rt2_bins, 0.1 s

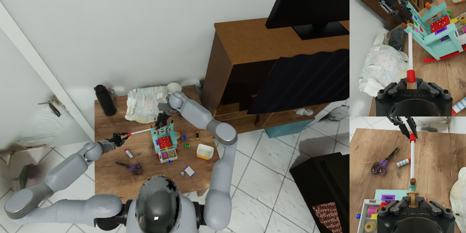R 541 86 221, -16 47 -87, 95 31 -1, 18. L 484 264 221, 66 -44 -61, -74 -23 -63, 19. Camera -81 -37 1403, 52 0 -86, 3 -100 2

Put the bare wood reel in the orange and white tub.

0 129 127 128 128 128 128 255 128 128 128 128 128 128 255
